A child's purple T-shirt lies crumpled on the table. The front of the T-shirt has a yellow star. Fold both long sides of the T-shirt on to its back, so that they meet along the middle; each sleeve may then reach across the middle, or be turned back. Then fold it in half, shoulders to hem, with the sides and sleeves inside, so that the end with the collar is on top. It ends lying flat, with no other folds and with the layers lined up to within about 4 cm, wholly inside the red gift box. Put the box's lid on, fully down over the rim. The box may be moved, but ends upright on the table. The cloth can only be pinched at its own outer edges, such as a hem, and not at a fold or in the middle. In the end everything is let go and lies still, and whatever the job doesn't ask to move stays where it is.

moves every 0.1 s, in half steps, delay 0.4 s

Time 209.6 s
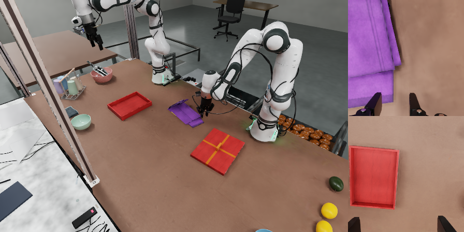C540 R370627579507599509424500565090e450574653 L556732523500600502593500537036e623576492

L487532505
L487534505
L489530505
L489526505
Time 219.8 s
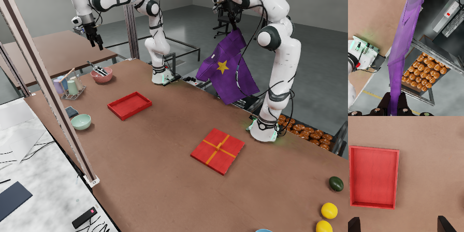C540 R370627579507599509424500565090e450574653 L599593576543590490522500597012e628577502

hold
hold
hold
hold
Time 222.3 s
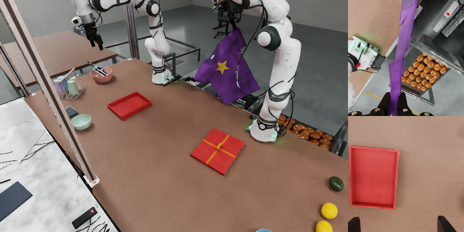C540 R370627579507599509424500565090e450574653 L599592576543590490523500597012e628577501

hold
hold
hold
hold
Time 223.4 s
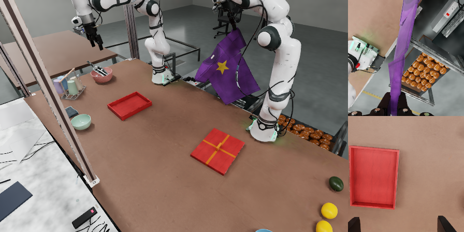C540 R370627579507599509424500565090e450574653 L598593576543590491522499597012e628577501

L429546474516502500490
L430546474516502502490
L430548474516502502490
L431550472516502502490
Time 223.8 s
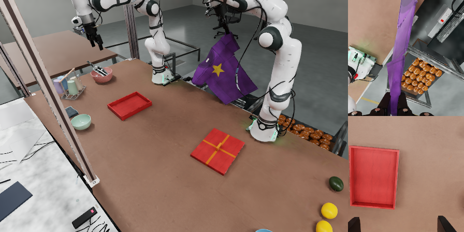C540 R370627579507599509424500565090e450574653 L586599573544590497523492597012e627576499

L433550472516502502490
L433552472514502504490
L433552470514502504490
L435552470513504506490
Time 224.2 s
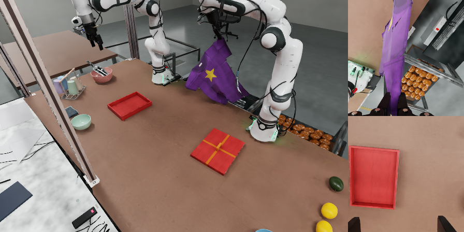C540 R370627579507599509424500565090e450574653 L574606570543590503523485596012e626576496

L452538476511504505490
L452538476509504505490
L451540474511504505490
L441548471511504505490
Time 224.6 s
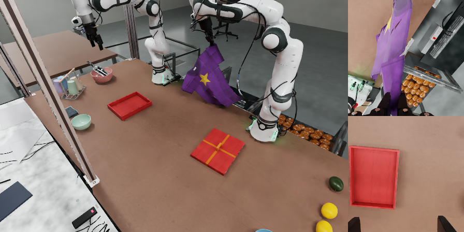C540 R370627579507599509424500565090e450574653 L563615565542590510524479595012e625576494

L452538476509504505490
L455544471509504505490
L457548467509506505490
L454556461510506503490
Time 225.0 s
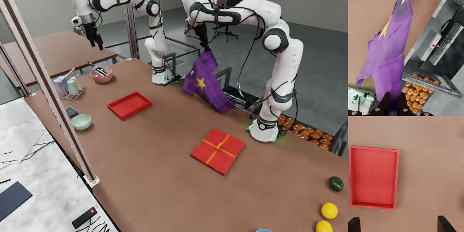C540 R370627579507599509424500565090e450574653 L554621562540590514525474593012e624576493

L467542468508506503490
L472546463506506503490
L474548459508506503490
L473558451508506503490
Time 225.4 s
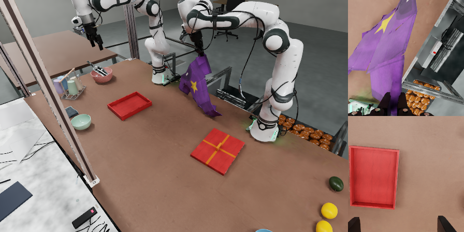C540 R370627579507599509424500565090e450574653 L546629556538591518527471592012e624576491

L481546458506506503490
L483548454506506503490
L483548452506506503490
L480554445508508503490
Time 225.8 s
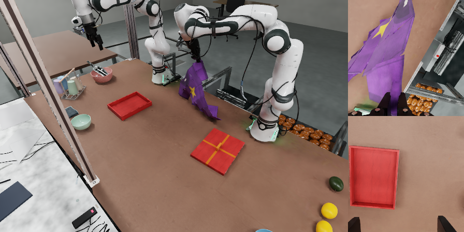C540 R370627579507599509424500565090e450574653 L541637550538590520529468590012e623576490

L485542456506506503490
L483546454506506503490
L481548454506506503490
L476556449506508503490
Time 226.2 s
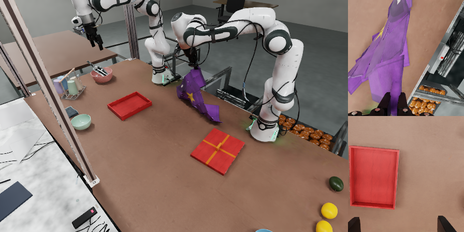C540 R370627579507599509424500565090e450574653 L537646541538590523530465589012e622576488

L480546460506508503490
L477550457506508503490
L473556457506508503490
L467564450506508503490
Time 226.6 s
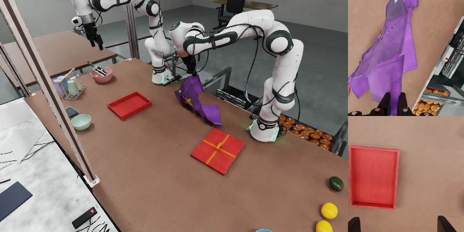C540 R370627579507599509424500565090e450574653 L534653534537589524532463587012e622576487

L472552461504508500490
L470556460504508500490
L469560458504508500490
L465568452504510500490
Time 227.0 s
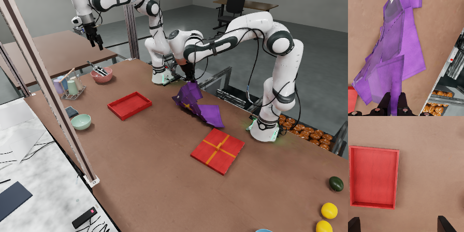C540 R370627579507599509424500565090e450574653 L532660526536589527534461586012e621576485

L472552465502508500490
L472556463500510500490
L470558460500510500490
L467566452500512500490
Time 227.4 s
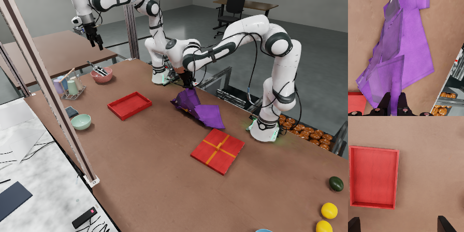C540 R370627579507599509424500565090e450574653 L528669519536589529535458584012e618578484

L464574442500512500490
L463580437500512500490
L463580437498512500490
L461580439498512500490
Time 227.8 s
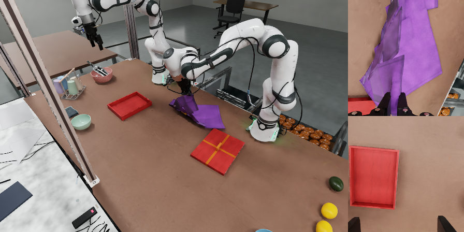C540 R370627579507599509424500565090e450574653 L525677512537588531536456582012e613580482

L459578439498514500490
L458572443498514500490
L458576445498514500490
L458580447496514502490
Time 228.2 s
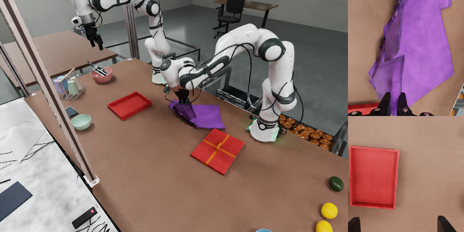C540 R370627579507599509424500565090e450574653 L522687504537587532538454580012e607583480

L465568458496512502490
L466572460496512502490
L468570460496512502490
L472558467496512502490
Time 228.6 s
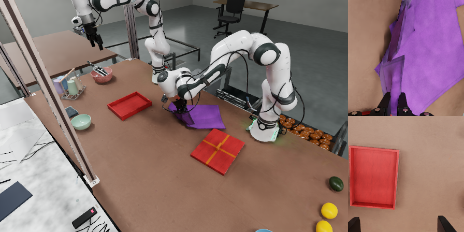C540 R370627579507599509424500565090e450574653 L518698495537587533540453579012e601587478

L473556469496512502490
L473552473496512502490
L475548473496512502490
L477544475494512499490
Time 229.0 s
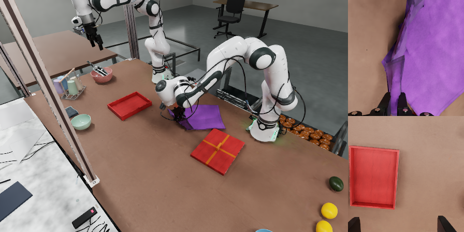C540 R370627579507599509424500565090e450574653 L515709489537587533542453578012e596591475

L478536479494512499490
L480532482494512499490
L480528484494510501490
L482528484494510501490
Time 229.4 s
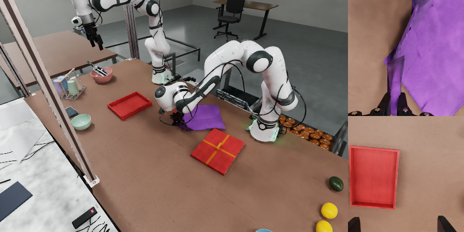C540 R370627579507599509424500565090e450574653 L514714487536587533543453577012e593594474

L484528484494510499490
L484528484496510500490
L484528484496510500490
L485524486494510499490
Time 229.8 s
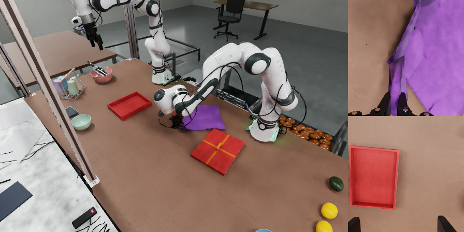C540 R370627579507599509424500565090e450574653 L513717485536587533544453577012e591596474

L485518490494510499490
L487514492494510499490
L487512492494510499490
L489512493494510499490
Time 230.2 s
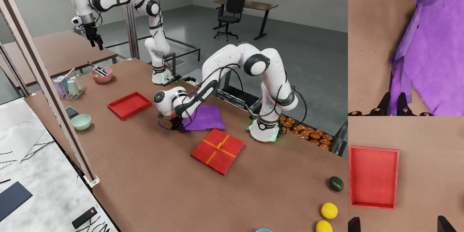C540 R370627579507599509424500565090e450574653 L512719484535587533544453576012e590597473

L489512493494510499490
L490512497496508500490
L492508501496506498490
L496504502
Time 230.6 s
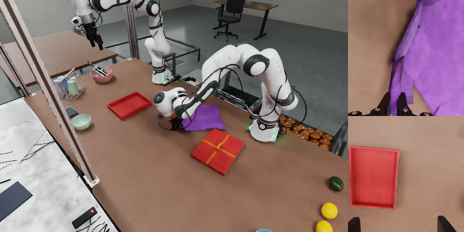C540 R370627579507599509424500565090e450574653 L512720483535588533545453576012e590598473

hold
L504496498
L504494498
L506496499
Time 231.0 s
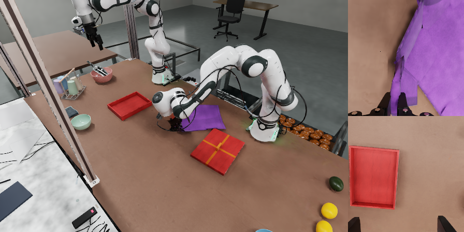C540 R370627579507599509424500565090e450574653 L510722483536588530548455575012e588599473

L504496500
L504496500
L504496500
L504498500
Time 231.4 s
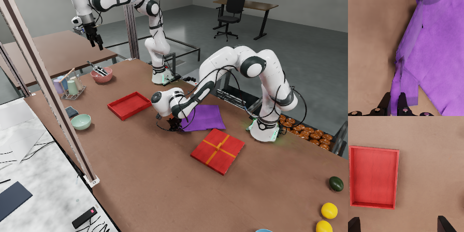C540 R370627579507599509424500565090e450574653 L510722483537588529548455575012e587600474

L504498500
L504498500
R522514500500492500460 L504498500500500500525
R544526503498482500460 L504498500500500500525
R568542506498472500460 L502492500500500502525
R587550510498466500466 L502486500498500504514
R597552517496464502482 L502480500497500506500
R600552521496462502489 L506466497493498509500
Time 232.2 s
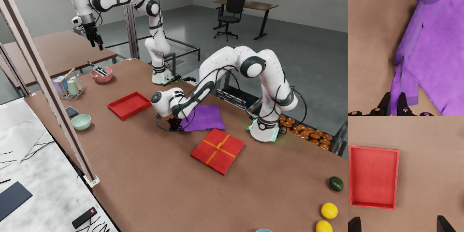C540 R370627579507599509423500564080e451574654 L510722482537588529548455575017e587600474

R598552525496462504500 L511454493488496513500
R598554527496462504500 L513444489484494516500
R570540524496472504500 L513456493486496515500
R570540524496472504500 L526458481486492515500
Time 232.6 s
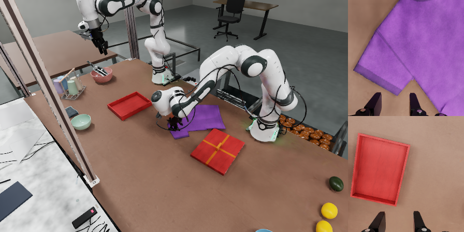C540 R380634578508599510415502552037e455573658 L510720482537588529548455575037e589599474

R570542522496470504500 L536462466486486515500
R580548519496464504500 L544462453484482514500
R564538517496472504500 L537472462487484511500
R568540518496472504500 L543470457487482511500
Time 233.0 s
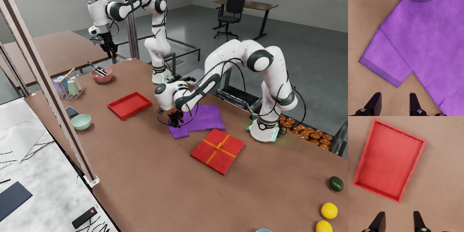C540 R393641579507599509408503538037e462572665 L511712481531592525549462578037e595592475

R572540520496470504500 L548472451487480511500
R580546519494466503500 L553472440487476511500
R564536517496472504500 L544478453489482509500
R568536518494472503500 L546474451489480509500
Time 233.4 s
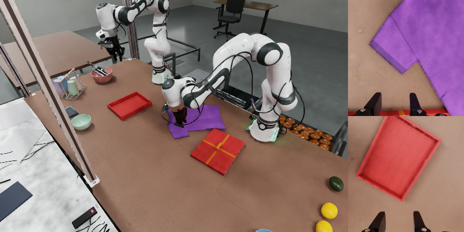C540 R402647580506599510403503525037e466572671 L516707474525595521545469584037e604585476

R572538518494470501500 L546472447489478509500
R583544517494466501500 L551470437487474511500
R567536516494472501500 L540476450491480509500
R571538514492472501500 L544472449491480511500
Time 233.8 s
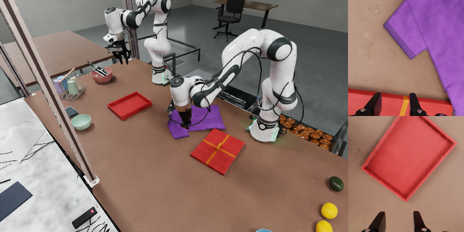C540 R412653580504599510401503512037e470572675 L523703466520596518538475589037e613580475

R575538515492470499500 L547470445489478511500
R585544514492466499500 L551468437487474511500
R571534512492474497500 L540474452489480509500
R575536513490472497500 L540470450489480511500
